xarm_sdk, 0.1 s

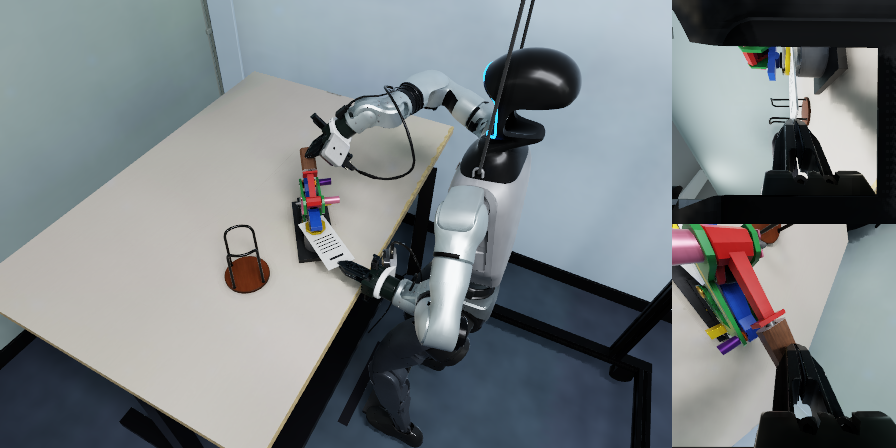R 379 37 205, 64 34 -69, 61 33 72, 0. L 206 178 68, 100 -1 0, 0 -1 -100, 2. Camera -94 711 843, 35 -59 -73, -86 -52 1
right.set_servo_cartesian([378.7, 37.1, 205.4, 133.6, 0.2, 117.9])
right.set_gripper_position(0)
left.set_servo_cartesian([205.8, 178.0, 68.1, -90.0, -0.7, -90.3])
left.set_gripper_position(16)

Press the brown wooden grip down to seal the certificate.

right.set_servo_cartesian([378.0, 28.3, 190.7, 135.0, 0.0, 117.3])
left.set_servo_cartesian([205.5, 177.9, 68.3, -89.9, -0.8, -90.3])
left.set_gripper_position(0)
